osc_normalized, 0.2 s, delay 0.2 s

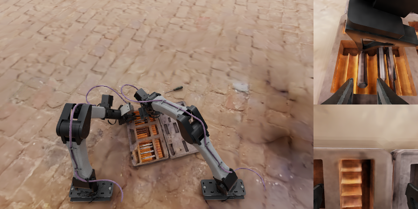R 421 28 33, 34 -3 -94, 24 -97 11, 90. L 393 137 42, 20 -81 -55, -97 -25 1, 25. Camera -121 0 933, 56 0 -83, -1 -100 0

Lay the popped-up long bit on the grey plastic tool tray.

[0.000, 0.000, 0.000, 0.000, 0.000, 0.000, -1.00, 0.003, -0.004, -0.003, 0.000, 0.000, 0.000, 0.43]
